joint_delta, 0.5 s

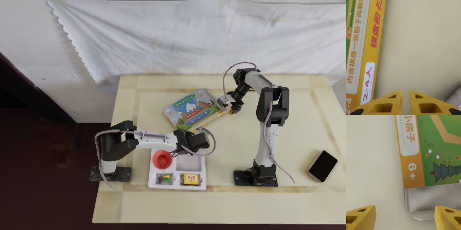R joints 6 130 102 -76 -21 -113, 372 -249 49, -26 33 -90, 88 47 -8, 51. L joints -76 111 70 -25 -23 -21, 172 -52 58, 49 -26 -83, -71 -67 -20, 4. Camera -160 28 935, 48 3 -88, 4 -100 -1

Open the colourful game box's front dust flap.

R512514491517516507499 L496662749307352217499
